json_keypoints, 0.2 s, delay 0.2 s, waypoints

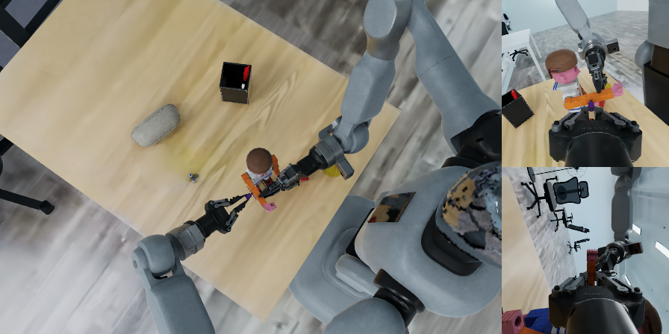R 341 92 217, 36 93 0, 15 -6 99, 16. L 376 121 216, -24 -84 -49, -92 36 -17, 12. Camera 251 250 1356, 14 -18 -97, -82 -57 -1
{"right": {"points": [297.2, -19.7, 216.6, 338.1, 93.2, 199.3, 343.4, 91.0, 234.5]}, "left": {"points": [404.1, 221.5, 275.8, 361.1, 127.0, 213.7, 389.9, 115.5, 219.2]}}

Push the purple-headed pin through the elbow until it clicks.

{"right": {"points": [296.9, -19.4, 217.0, 338.8, 93.1, 207.3, 341.8, 91.9, 227.1]}, "left": {"points": [400.4, 212.8, 275.9, 362.5, 116.1, 214.9, 380.8, 108.8, 218.3]}}
